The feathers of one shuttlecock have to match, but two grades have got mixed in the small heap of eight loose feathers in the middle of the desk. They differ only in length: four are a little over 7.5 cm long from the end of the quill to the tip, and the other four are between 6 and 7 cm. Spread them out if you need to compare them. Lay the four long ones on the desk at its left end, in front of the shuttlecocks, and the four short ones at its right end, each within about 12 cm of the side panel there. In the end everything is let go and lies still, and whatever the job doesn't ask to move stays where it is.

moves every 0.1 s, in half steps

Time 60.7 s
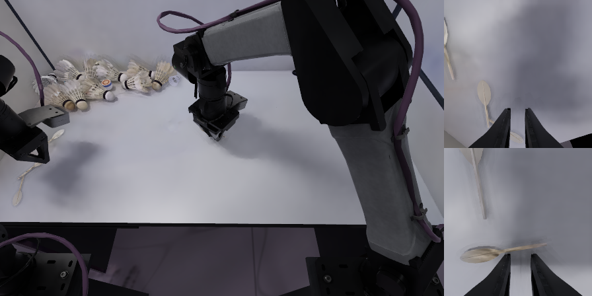C556 R496624344497600497576501435018 L400611319500600499586499449013

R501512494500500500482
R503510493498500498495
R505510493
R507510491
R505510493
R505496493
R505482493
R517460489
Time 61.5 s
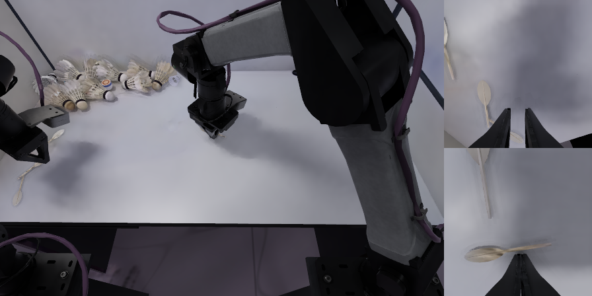C556 R495624344496600498576502435000 L400611319500600499586499449013

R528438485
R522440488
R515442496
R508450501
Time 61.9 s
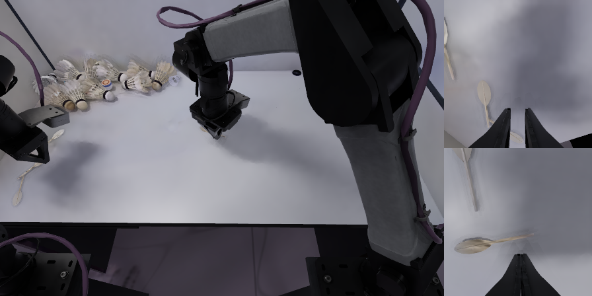C556 R497621342498600495576499435000 L400611319500600499586499449013

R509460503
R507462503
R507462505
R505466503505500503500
